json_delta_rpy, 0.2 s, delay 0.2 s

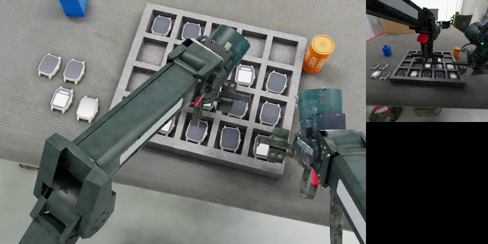R 442 -164 50, 30 -1 -95, 3 100 0, 52. L 521 32 38, 27 -1 -96, 2 100 -1, 38. Camera 178 1 803, 34 8 -94, 22 -97 0

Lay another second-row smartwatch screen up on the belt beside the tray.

{"left": {"position": {"x": 0.5, "y": 0.1, "z": 19.3}, "grip": 0.35}}
